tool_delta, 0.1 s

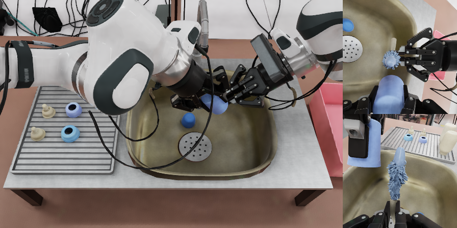R 145 609 458, -78 61 -16, -28 -11 95, 12. L 103 539 399, 57 81 13, 79 -59 16, 44. Camera 873, 0 83 56, 100 0 0

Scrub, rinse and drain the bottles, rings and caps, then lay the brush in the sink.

R499500501500500500488 L500500500500500500460
